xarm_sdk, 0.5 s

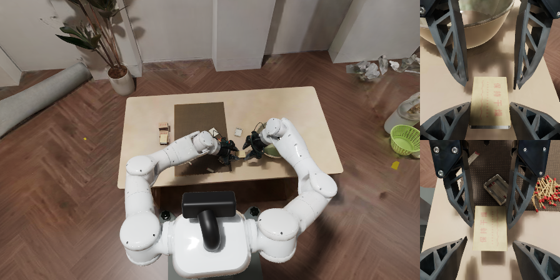R 457 -188 77, -3 51 -86, 100 6 0, 50. L 456 -153 69, 5 -74 -67, -100 -7 0, 37. Camera -118 -1 1262, 49 -1 -87, -3 -100 -1
right.set_servo_cartesian([457.4, -188.4, 77.2, -179.8, -30.6, 93.4])
right.set_gripper_position(496)
left.set_servo_cartesian([456.5, -152.6, 68.9, 179.8, -48.1, -86.0])
left.set_gripper_position(365)

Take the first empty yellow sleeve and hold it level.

right.set_servo_cartesian([460.0, -185.4, 71.3, -180.2, -30.5, 93.6])
right.set_gripper_position(493)
left.set_servo_cartesian([456.4, -152.4, 68.9, 179.8, -48.1, -85.9])
left.set_gripper_position(335)
